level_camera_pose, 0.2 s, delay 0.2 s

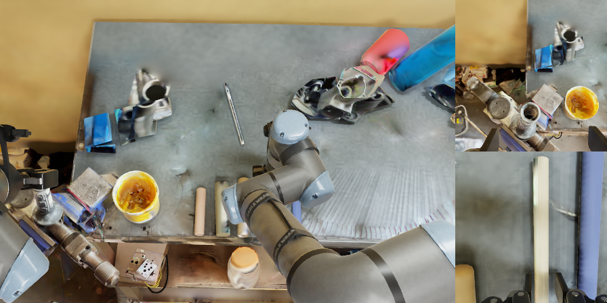R 126 1325 532, 0 100 -1, 100 0 -2, 27. L -363 927 392, -1 88 48, 100 1 0, 88. Camera 1349, 0 90 43, 100 0 0
R532831383500600499600500498027 L409732348499588548600501500088

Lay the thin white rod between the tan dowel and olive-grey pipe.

R526812394500600500600500504027
